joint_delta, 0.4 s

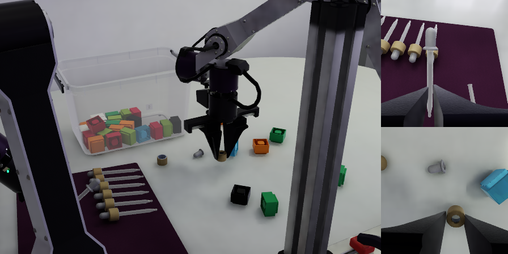R joints 30 124 87 -53 0 31, 343 -91 34, -1 0 -100, -1 -100 0, 20. L joints 13 106 59 -54 34 108, 280 253 60, -3 -58 -81, -100 4 1, 5. Camera -355 355 518, 79 -42 -46, -47 -88 0

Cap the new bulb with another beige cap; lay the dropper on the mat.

R495455502485452497480 L500500500500500500495
